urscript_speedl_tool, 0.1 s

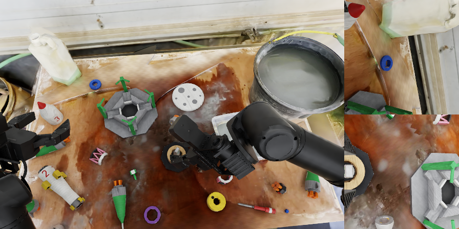R 22 679 205, -42 87 27, 54 0 84, 48. L -365 633 301, 17 57 81, 98 1 -22, 108. Camera 761, 0 90 44, 100 0 0

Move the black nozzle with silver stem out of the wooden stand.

speedl(in_tool([0.000, 0.000, 0.000, 0.04, 0.01, -0.05]), a=5) # right
rq_move(245) # right
speedl(in_tool([0.000, 0.000, 0.000, 0.00, 0.00, 0.00]), a=5) # left
rq_move(0) # left
